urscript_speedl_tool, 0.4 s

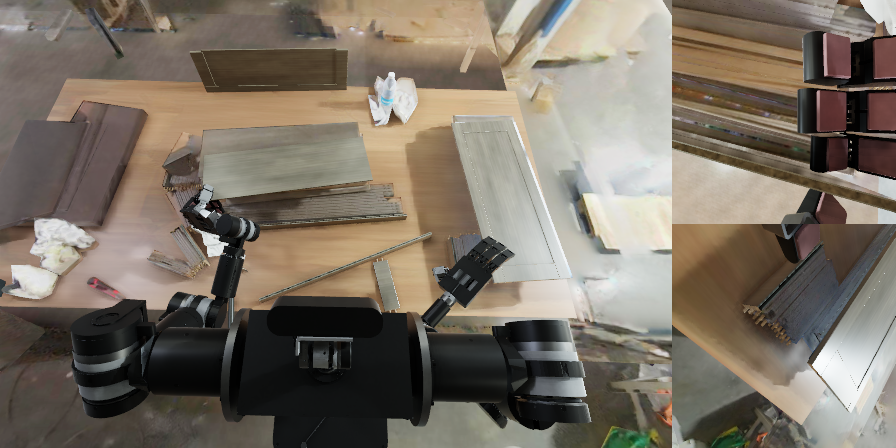R 461 1165 369, 1 40 92, 100 2 -2, 117, tips -37 85 167, 69 211 227, 65 238 202, 64 257 170. L -485 1123 679, -46 -46 76, 31 -89 -34, 0, tips -13 -100 160, -25 -108 128, -27 -107 88, -26 -125 63. Camera 1370, 0 90 43, 100 0 0

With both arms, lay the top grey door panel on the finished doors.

speedl(in_tool([0.054, -0.124, 0.057, 0.33, 0.14, 0.68]), a=5) # right
rq_move(17) # right
set_thumb([0.004, 0.003, -0.002]) # right
set_index([-0.055, -0.016, -0.012]) # right
set_middle([-0.059, -0.019, -0.012]) # right
set_ring([-0.056, -0.019, -0.010]) # right
speedl(in_tool([-0.083, 0.072, -0.124, -0.07, -0.77, -0.39]), a=5) # left
rq_move(255) # left
set_thumb([0.001, 0.001, 0.002]) # left
set_index([-0.001, 0.003, -0.002]) # left
set_middle([0.000, 0.000, 0.000]) # left
set_ring([0.000, 0.000, 0.000]) # left
